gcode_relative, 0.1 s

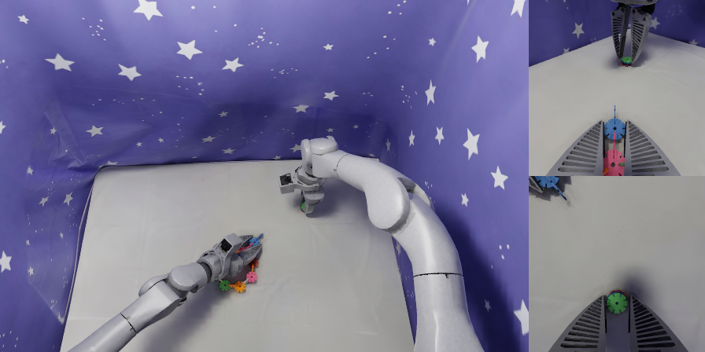R 578 -106 29, 0 0 -100, 99 11 0, 35. L 459 69 20, 52 -56 -64, -73 -68 0, 31. Camera 20 60 1281, 47 -3 -88, -5 -100 0

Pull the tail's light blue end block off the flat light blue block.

T1 G91 G1 X-1.7 Y1.5 Z5.1 A0.0 B0.0 C0.2 S34.7
T2 G91 G1 X0.0 Y0.0 Z0.0 A0.0 B0.0 C0.0 S28.0
